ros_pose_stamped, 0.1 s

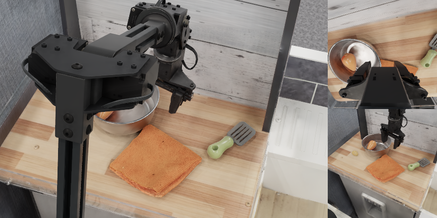R 354 22 68, -2 9 -100, -16 -98 -9, 44. Camera -170 -163 684, 62 21 -76, 32 -95 0
pose: {position: {x: 0.3540, y: 0.0225, z: 0.0683}, orientation: {x: -0.996, y: 0.081, z: 0.011, w: 0.047}}
gripper: {position: 0.0443}

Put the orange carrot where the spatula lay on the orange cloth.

pose: {position: {x: 0.3587, y: 0.0558, z: 0.0766}, orientation: {x: -0.998, y: 0.033, z: 0.007, w: 0.061}}
gripper: {position: 0.0452}
